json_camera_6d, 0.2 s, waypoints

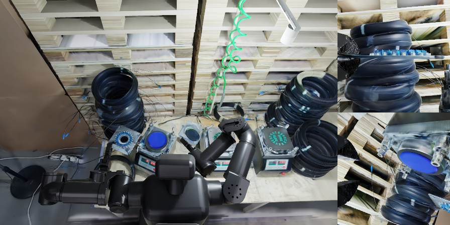R 93 180 1252, -48 -50 72, -50 -52 -70, 35. L -378 210 1295, 6 -82 57, -6 56 82, 4. Camera 1518, 0 -57 -82
{"right": {"position": [0.093, 0.180, 1.252], "rotation": [-0.720, 0.694, 0.002, -0.500, -0.516, -0.696], "gripper": 0.035}, "left": {"position": [-0.378, 0.210, 1.295], "rotation": [0.996, 0.089, 0.016, -0.064, 0.564, 0.823], "gripper": 0.004}}

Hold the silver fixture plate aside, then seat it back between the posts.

{"right": {"position": [0.093, 0.180, 1.252], "rotation": [-0.720, 0.694, 0.003, -0.500, -0.515, -0.696], "gripper": 0.036}, "left": {"position": [-0.355, 0.203, 1.295], "rotation": [0.996, 0.090, 0.022, -0.068, 0.551, 0.831], "gripper": 0.000}}
